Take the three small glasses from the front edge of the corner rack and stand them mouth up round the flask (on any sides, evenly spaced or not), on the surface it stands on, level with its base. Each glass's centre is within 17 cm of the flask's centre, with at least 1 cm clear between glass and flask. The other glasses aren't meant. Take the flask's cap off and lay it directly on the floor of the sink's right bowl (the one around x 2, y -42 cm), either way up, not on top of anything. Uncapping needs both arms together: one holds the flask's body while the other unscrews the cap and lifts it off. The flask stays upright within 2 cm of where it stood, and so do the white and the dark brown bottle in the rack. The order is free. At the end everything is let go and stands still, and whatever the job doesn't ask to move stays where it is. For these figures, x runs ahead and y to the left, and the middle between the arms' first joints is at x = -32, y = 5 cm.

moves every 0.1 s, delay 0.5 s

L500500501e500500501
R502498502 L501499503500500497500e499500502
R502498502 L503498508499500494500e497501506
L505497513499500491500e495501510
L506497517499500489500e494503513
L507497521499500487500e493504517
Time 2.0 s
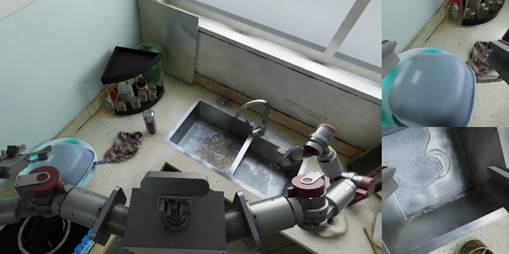C558 R613773374501595530578481560082e657729335 L360702356503565576600499497082e317691274

L508497525498500485500e492504521
L508497530497500484500e491504525
L509498534496500483500e491504528
L510500538495500482500e492505532
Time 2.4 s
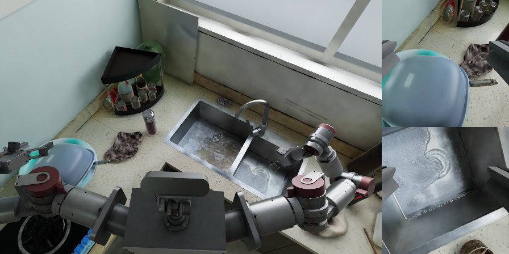C558 R613773374501595530578481560082e657729335 L361701360508565576600491497082e316691278

L511503543494499482500e493505535
L513507547493498483500e494504539
L515512550492498484500e496504542
L517516553491498485500e498504545
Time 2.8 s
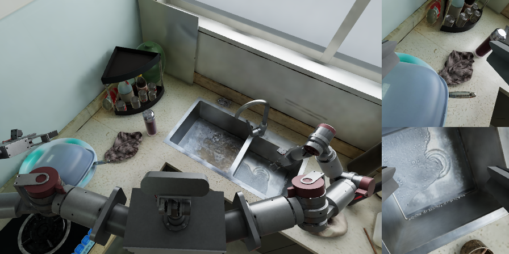C558 R613773374501595530578481560082e657729335 L366700373524565572594467498082e313693289

L520521556490497486500e501504547
L523527556490497488500e504503549
L526533556490497491500e508502550
L529533557491496494500e512500553
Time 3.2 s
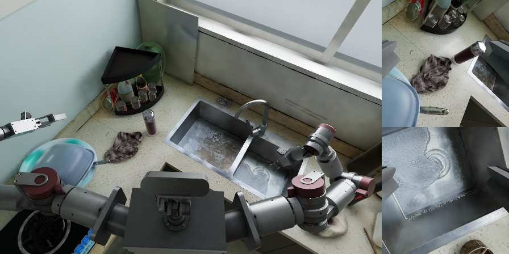C558 R613773374501595530578480560082e657729335 L371702389537564567585448503082e311694302

L532539555491497497500e516499555
L535551550490498499500e520499554
L536552547491497502500e524497552
L537552544493498505500e529495551
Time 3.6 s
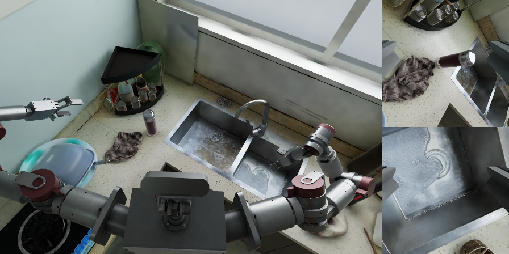C558 R613773374501595530578480560082e657729335 L382714415546567558573434517082e314696324

L537550542496499507500e533493548
L535549538497500509500e536493545
L533547535499501511500e539492542
L532544532501501512500e541491538
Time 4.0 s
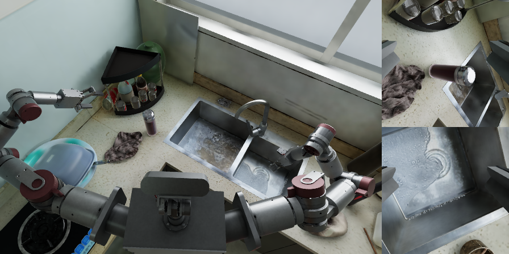C558 R613773374501595530578480560082e657729335 L397732436545573551571436529082e322695345

L529540530503503513500e543491534
L527535528505504514500e544491529
L525530527506505514500e544491525
L523525526507506514500e544492521
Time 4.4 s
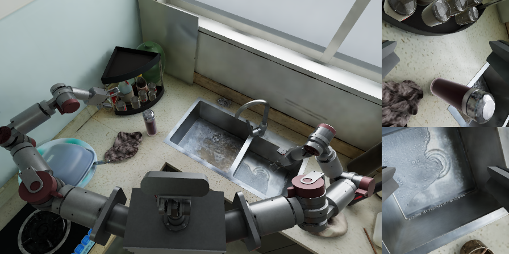C558 R613773374501595530578480560082e657729335 L412753452535580549578447532082e337692363

L521519525508506514500e543492517
L520515523509508514500e541492514
L519510522509508513500e539492510
L517506520509508512500e536493508
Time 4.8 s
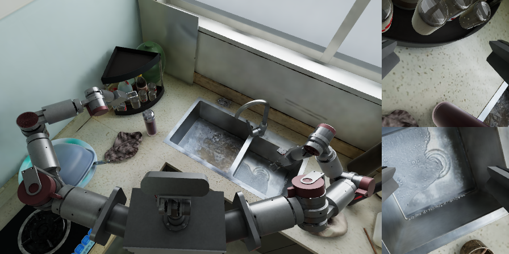C558 R613773374501595530578480560082e657729335 L423767461523582552588459525082e353689374

L516503519508508511500e534494505
L513501517508508511500e531495504
L512499515507507509500e527496502
L511498513506506508500e523497501
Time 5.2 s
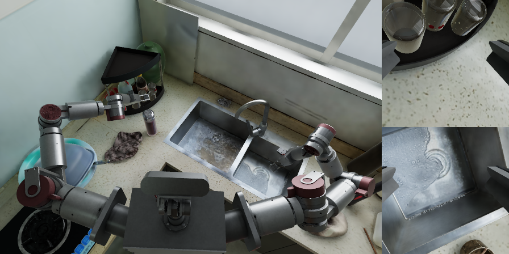C558 R613773374501595530578480560082e657729335 L432775471513579560596475512082e371686380

L509497512505505507500e520498500
L506498509504504506500e515498500
L503498507503502504500e510499500
L501498505e505499500
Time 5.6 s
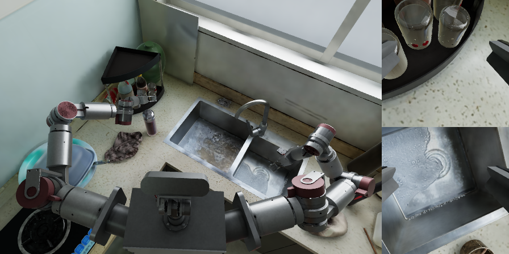C558 R613773374501595530578480560082e657729335 L440777478509572569600491496082e386683382

L498499503e501499500
L497500502
L496500502
L496499502
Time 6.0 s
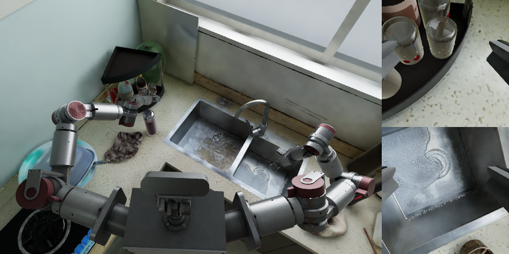C558 R613773374501595530578480560082e657729335 L444776481508568573599500489082e392683382

L496500502
L498500501
hold
hold
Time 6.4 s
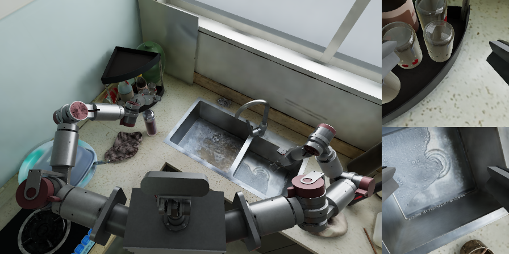C558 R613773374501595530578480560082e657729335 L445775482508568573599500489082e394683382

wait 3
L500503502501501500470
L501507504501501500470
L501510504500500500479
L501510504
L502510505
L501511505
L501512504
L501512504
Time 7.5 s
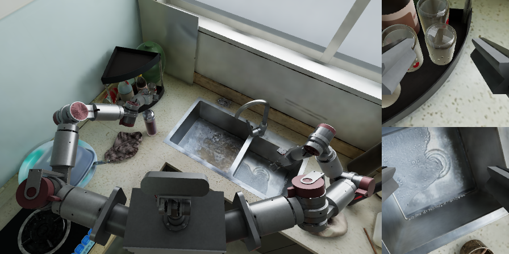C558 R613773374501595530578480560082e657729335 L444776484508567574599500489052e394685382

L501512505
L501512505
L502509506
L501506508
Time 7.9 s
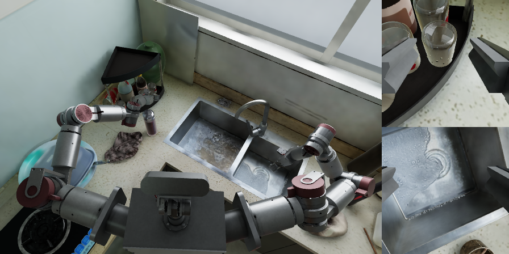C558 R613773374501595530578480560082e657729335 L445780486508567574599500489052e397688382

L501504508
L502504507
L502503507
L502503507
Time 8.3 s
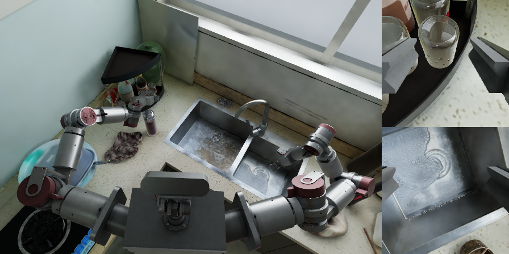C558 R613773374501595530578480560082e657729335 L445785489508567574599500489052e400692382

L501502507
L502503506
L502502505
L502503504
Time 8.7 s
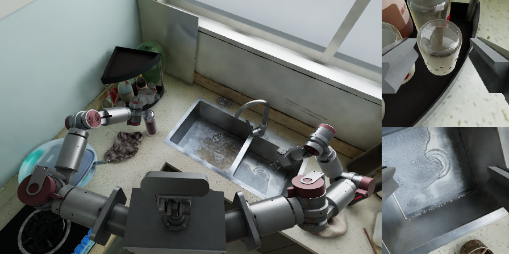C558 R613773374501595530578480560082e657729335 L445786492508567574599500489052e404696381

L501502504
L502503503
L501502501500500500482
L501502499500500499482
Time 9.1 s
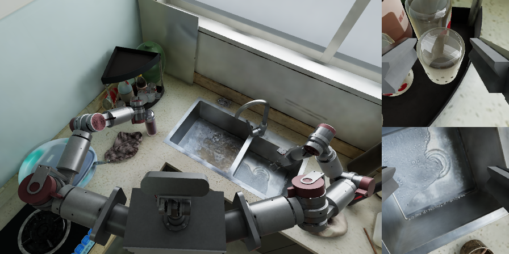C558 R613773374501595530578480560082e657729335 L445786495508567574599501489052e407700380

L500500500500501500488
L500500500500500500490
L500500500500500500490
L500500500500500500490
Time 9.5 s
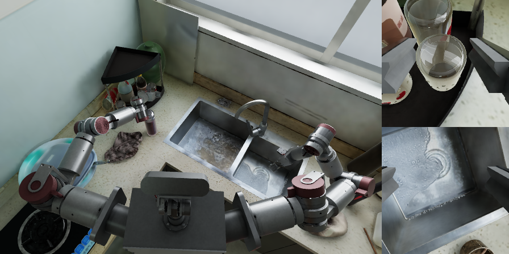C558 R613773374501595530578480560082e657729335 L446786497508567574599500489049e409703379

L500494500
L500489499
L499485500
L499485501
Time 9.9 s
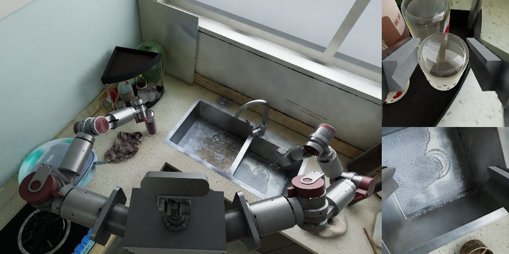C558 R613773374501595530578480560082e657729335 L446787497509567574599500488046e408702379

L499485501
L499485501
L499484501
L500486501
L500486501
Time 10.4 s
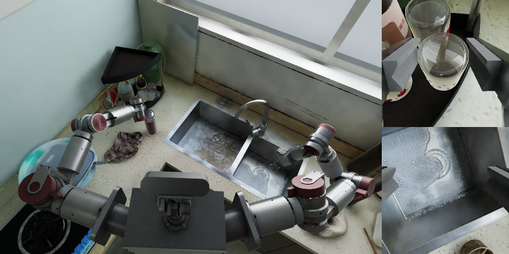C558 R613773374501595530578480560082e657729335 L446783496509567574599500489046e407698380

L500485499
L501487499
L500492501
L500498501
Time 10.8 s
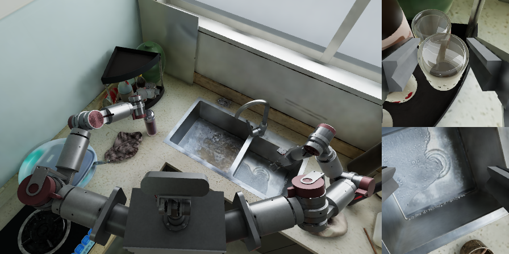C558 R613773374501595530578480560082e657729335 L445777496508567574599500489046e405693381

hold
hold
L503500498e499498500
L510500491498500496490e494495501
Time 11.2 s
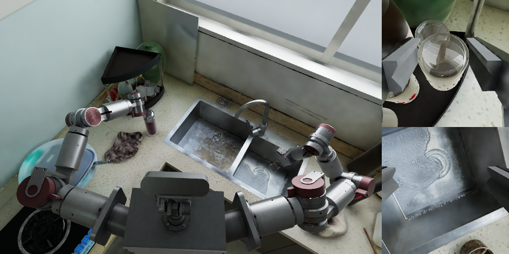C558 R613773374501595530578480560082e657729335 L446773496508567574599500489046e404690381

L521498482495501491490e486490501
L531491475494502486490e480485501
L542482468494502483490e475482500
L553468462494504481490e472481499
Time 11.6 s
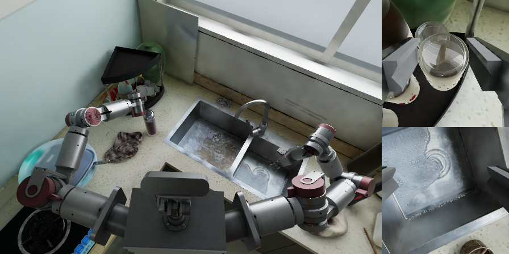C558 R613773374501595530578480560082e657729335 L446773496508567574599500489046e403689381

L561454455495506479490e469480497
L562438449496508477490e465479495
L561424445498510477490e464480493
L555415442500510478490e466483492
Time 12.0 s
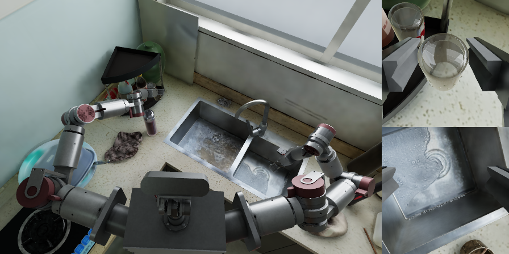C558 R613773374501595530578480560082e657729335 L459771484523571567597481488046e396684381

L546412440502510480490e468486491
L535417443503510483490e471488491
L525428449503509486490e476491492
L516444460503507489490e482494493
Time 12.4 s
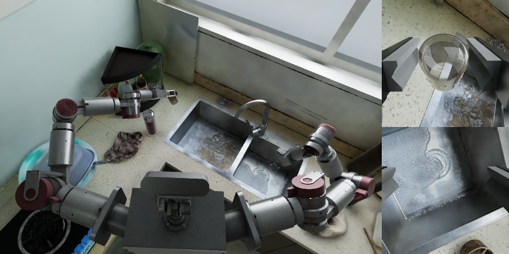C558 R613773374501595530578480560082e657729335 L484748461551564557584449481046e384677380

L508466476502504493490e488497496
L502487492501502498490e495499498
L500497499
hold
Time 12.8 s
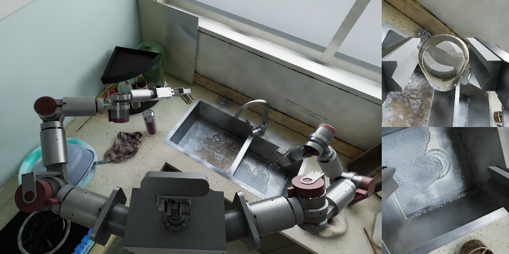C558 R613773374501595530578480560082e657729335 L499718438572549550567432471046e373672378

hold
hold
hold
R504499503501501500500e503498496
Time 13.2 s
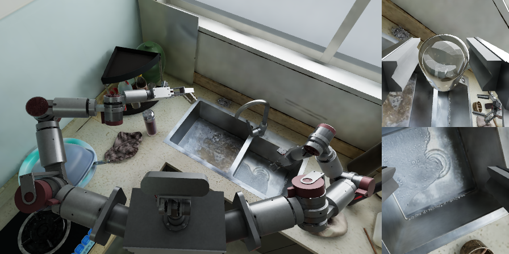C558 R613773374501595530578480560082e657729335 L502706429578542546560428465046e369670377

R516495511505503499500e513492486
R533487523511505496500e524482473
R551475532515506491500e531470463
R565460539519504485500e533456459
R570441545522500479500e530444457
R564425546522495474500e523434461
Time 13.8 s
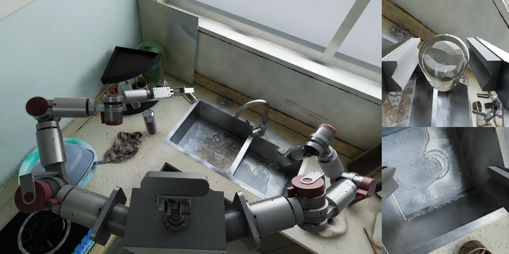C558 R615772375501595532578479559082e659728332 L502706429578542546560428465046e369670376

R547413546522490470500e513429470
R523416541518487470500e504426480
R501423537514485471500e496434491
R487445528509486477500e493451499
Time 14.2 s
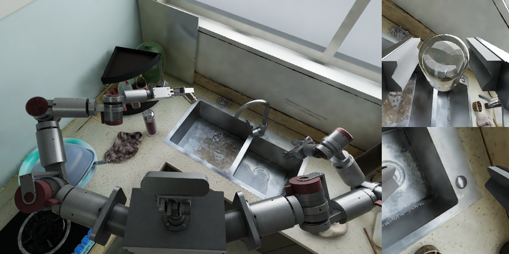C558 R639756392520580556573449546082e670711317 L502706429578542546560428465046e369670376

R487470516504491486500e494471500
R495488506501496494500e497488500
hold
hold
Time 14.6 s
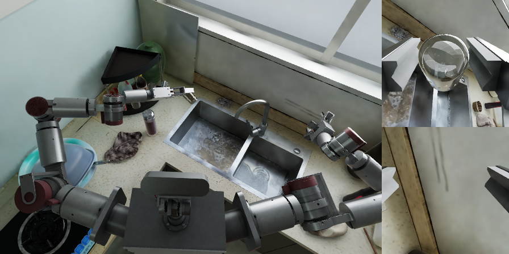C558 R651720411535549580536414537082e674687308 L502706429578542546560428465046e369670376

hold
hold
R501495502501499497500e499495500
R502482508502497489500e496485502
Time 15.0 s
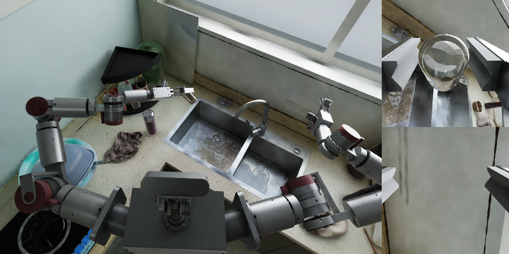C558 R648713415533542584521409537082e672677308 L502706429578542546560428465046e369670376

R501464516504494477500e490471505
R491449524505490466500e483459510
R473440531505486457500e475450517
R446439536505481451500e465446525
R414447538505476446500e455447533
